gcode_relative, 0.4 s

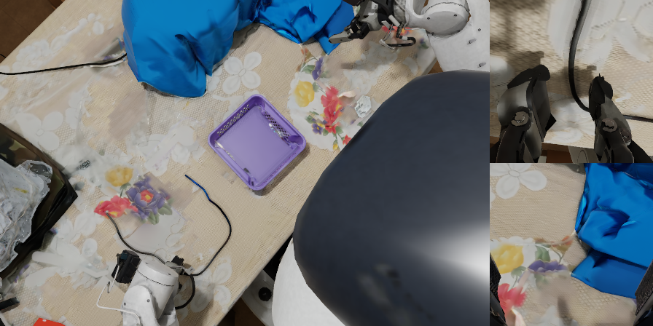R 352 -452 173, 74 31 -60, 38 -93 -1, 120. L 250 270 27, 0 0 -100, 30 -95 0, 32. Camera 204 54 962, 10 -12 -99, -76 -65 0

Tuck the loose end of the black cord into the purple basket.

T2 G91 G1 X-1.0 Y-0.4 Z-8.4 A-0.1 B0.0 C0.0 S31.4
